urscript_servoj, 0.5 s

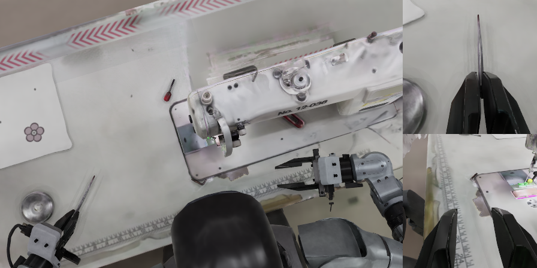R joints 23 -55 -1 -10 39 -31 73, 117 -145 70, 18 95 -26, 98 -18 0, 30. L joints 43 60 24 1 -48 -18 -56, 155 282 32, 64 -57 -51, -66 -75 1, 4. Camera 111 23 901, 16 -4 -99, -27 -96 0
servoj([0.3986, -0.9678, -0.0229, -0.1763, 0.6807, -0.5399, 1.2819]) # right
rq_move(162) # right
servoj([0.7421, 1.0515, 0.4261, 0.0215, -0.8308, -0.3084, -0.9837]) # left
rq_move(241) # left

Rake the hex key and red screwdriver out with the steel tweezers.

servoj([0.7057, 1.0287, 0.4011, 0.1047, -0.8133, -0.3405, -1.0178]) # left
rq_move(255) # left
